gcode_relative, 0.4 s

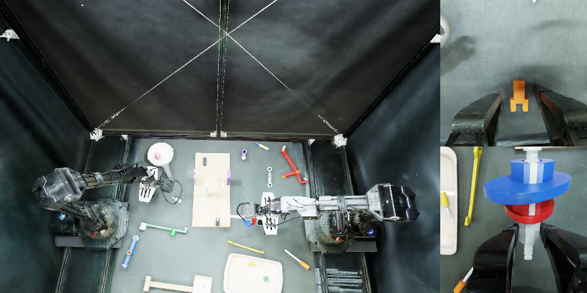R 14 -168 122, 0 26 -97, 100 0 0, 22. L 150 290 12, 0 -2 -100, -99 12 0, 32. Camera -218 11 1249, 43 -1 -90, 2 -100 2

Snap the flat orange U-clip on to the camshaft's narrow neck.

T1 G91 G1 X0.0 Y0.0 Z0.0 A0.0 B0.0 C0.0 S0.0
T2 G91 G1 X0.6 Y-2.1 Z11.8 A-0.4 B-0.2 C0.0 S0.0
